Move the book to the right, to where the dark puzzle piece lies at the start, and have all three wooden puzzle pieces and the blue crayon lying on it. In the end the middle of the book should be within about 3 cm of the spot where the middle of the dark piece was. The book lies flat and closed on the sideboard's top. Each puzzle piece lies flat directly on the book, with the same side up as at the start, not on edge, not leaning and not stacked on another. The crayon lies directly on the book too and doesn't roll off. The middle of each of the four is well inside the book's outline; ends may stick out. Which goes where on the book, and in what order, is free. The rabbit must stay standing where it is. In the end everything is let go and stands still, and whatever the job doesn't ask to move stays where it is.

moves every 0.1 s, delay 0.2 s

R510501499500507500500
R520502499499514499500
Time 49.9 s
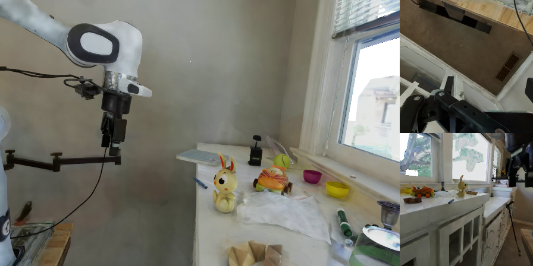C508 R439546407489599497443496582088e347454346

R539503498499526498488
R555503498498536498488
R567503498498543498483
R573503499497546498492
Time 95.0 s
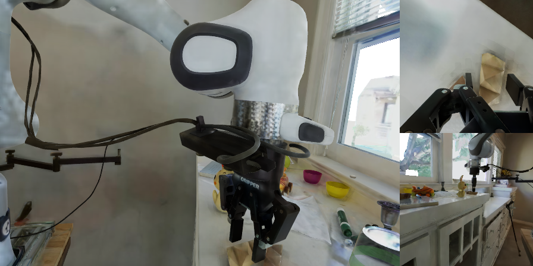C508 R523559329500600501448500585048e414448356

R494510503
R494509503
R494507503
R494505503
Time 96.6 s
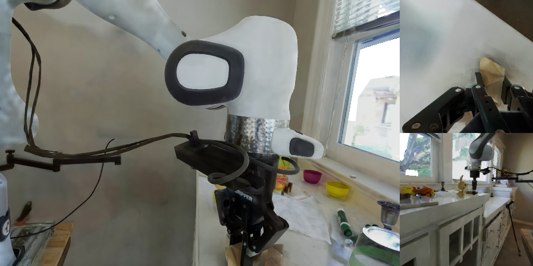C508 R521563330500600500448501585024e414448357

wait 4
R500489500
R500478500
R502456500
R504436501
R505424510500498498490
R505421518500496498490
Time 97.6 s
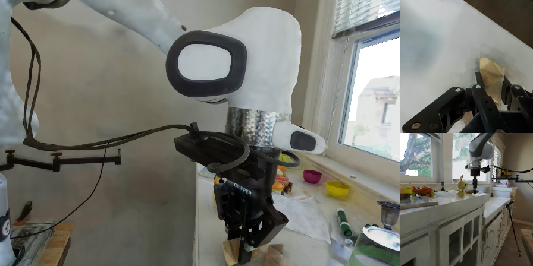C508 R520556329498600500448499585024e412447358

R505424535500493498490
R506429548501490498490
R507437563501488499490
R507443571501486499490
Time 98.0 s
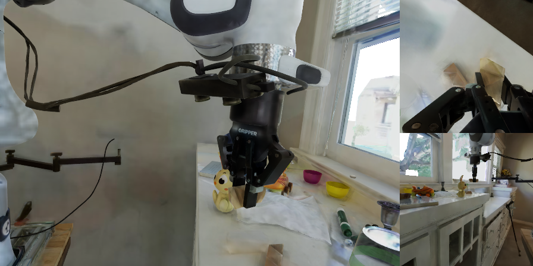C508 R521535336499600499444500583024e406445361

R508456578500486499490
R508468582500486499490
R508480585501487499490
R508489586501488499490
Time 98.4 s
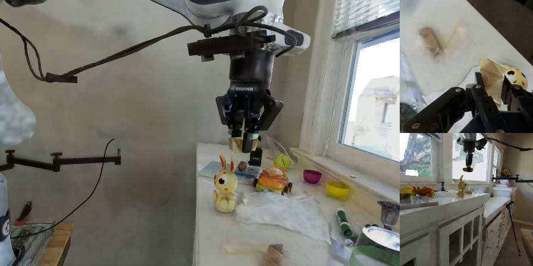C508 R522521358500600499432500573024e402444364

R509494587501489500490
R510498587500489500490
R512504587500489500490
R513510586500489500490
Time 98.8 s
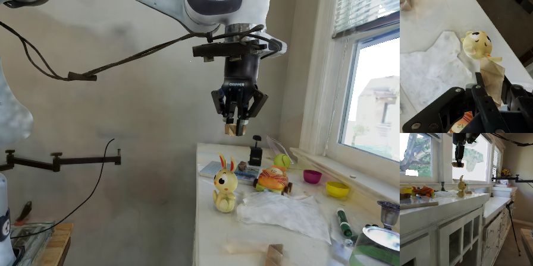C508 R522519385500600500422500562024e403445368

R515518583500489500490
R517524581500489499490
R520529580499489498490
R522531580499489497490
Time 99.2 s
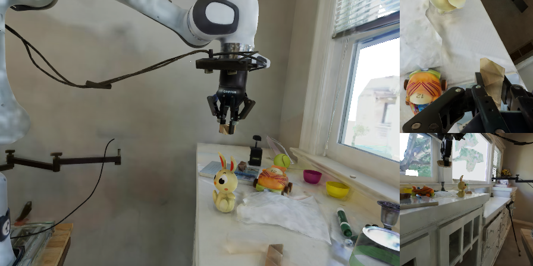C508 R521525411497600501414497551024e409447372

R522532581499489496490
R522532582500489496490
R522533571500490496490
R522535561500491496490
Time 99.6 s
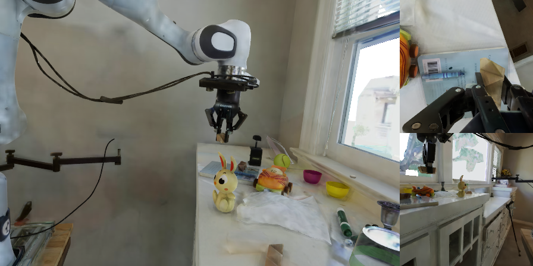C508 R521535434497600500408497540024e419451377

R522535543501495496490
R521535531501498496490
R519530519501500496490
R517525513501501496490
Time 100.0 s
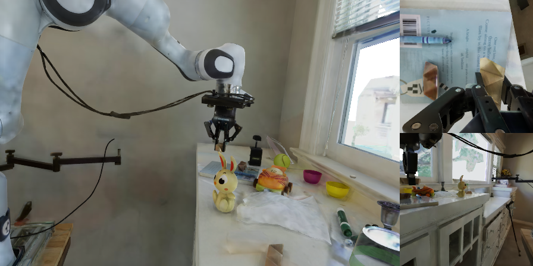C508 R523548448496600500405497532024e427456381

R515519509501501495490
R514515508500501495490
R512511506500501495490
R510510506500501495490
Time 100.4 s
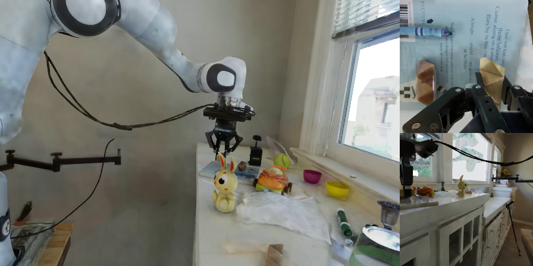C508 R525555450496600500405496532024e431459383

R509508505500501495490
R509507505500501495490
R509504504500501495490
R509502504500501495490
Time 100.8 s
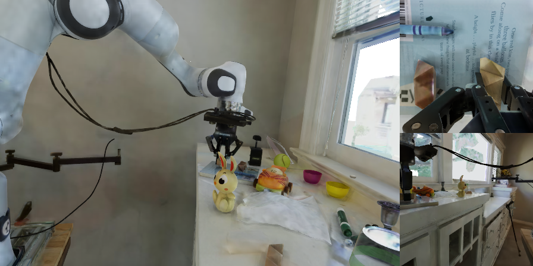C508 R525559450496600500405496531024e432460383

R509500504500501495490
R509500504500501495490
R509500504500501495490
R507500503500501497490
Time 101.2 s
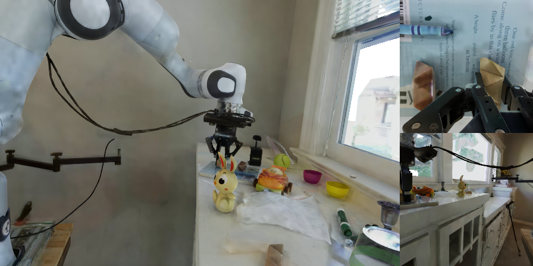C508 R526559450497600500405497532024e432460383

R504500503
R502500502
hold
hold
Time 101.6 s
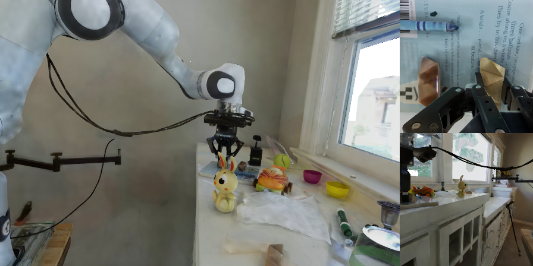C508 R527559451500600500405500532024e433460383

hold
hold
R500499501500500500517
R500499501500500500517
R500499501500500500517
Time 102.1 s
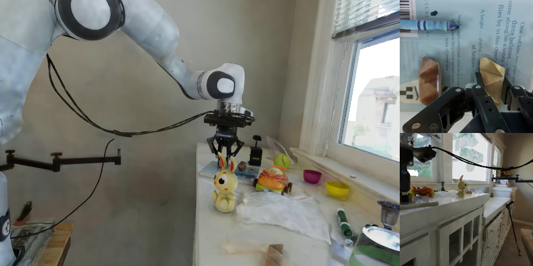C508 R527559451500600500405500532024e433460383

R501499500500500500510
hold
hold
hold
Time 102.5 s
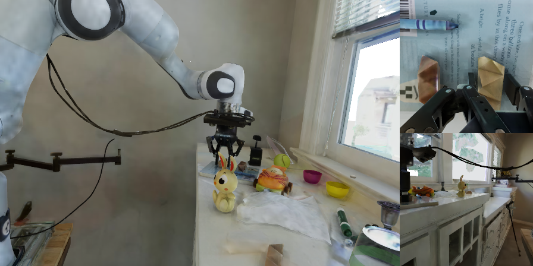C508 R527559451500600500405500532041e433460383

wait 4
R500489499
R500478499
R499463494
R496451488
R494449473
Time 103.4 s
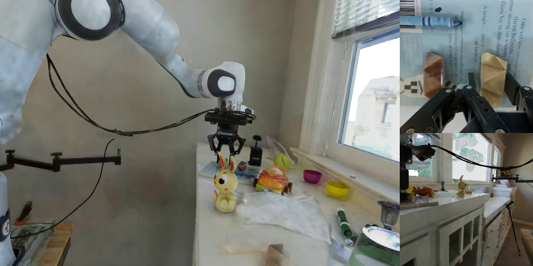C508 R529555452501600500406501533041e432460383

R493451459
R492454442501500503500
R491456430501500503500
R490458422502500503500
